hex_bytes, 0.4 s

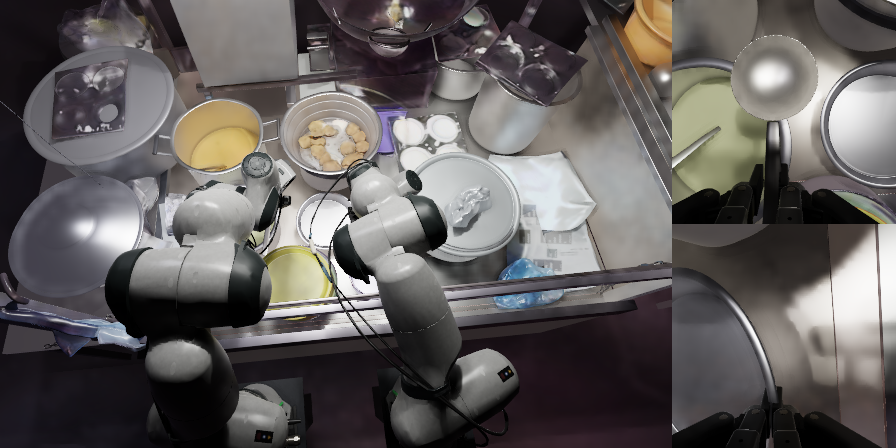R 48 1279 547, -47 88 1, 88 47 -2, 5. L -218 1086 516, -9 98 17, 99 10 -3, 18. Camera 1347, -1 92 39, 100 1 0

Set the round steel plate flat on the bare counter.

84A8499D37D87E67F8FFF800800800800800800FFF
